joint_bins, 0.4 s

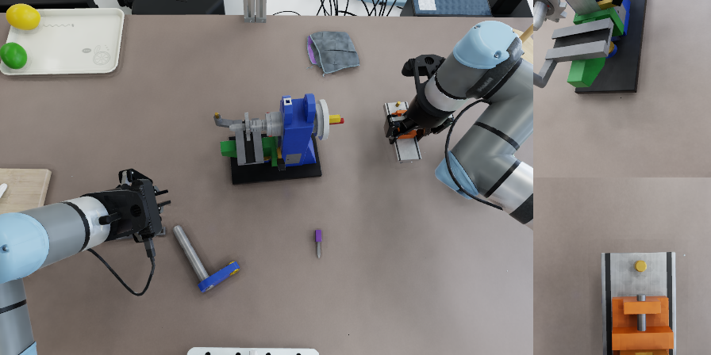R joints 50 -65 82 -75 123 46, 572 -350 54, 0 0 -100, 8 -100 0, 57. L joints -22 -102 -110 -129 -83 5, 405 181 121, 44 -34 -83, -90 -21 -39, 18. Camera 211 -16 774, 34 -2 -94, 0 -100 1

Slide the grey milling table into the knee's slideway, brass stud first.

128 128 128 128 128 128 47 128 127 128 130 128 127 54
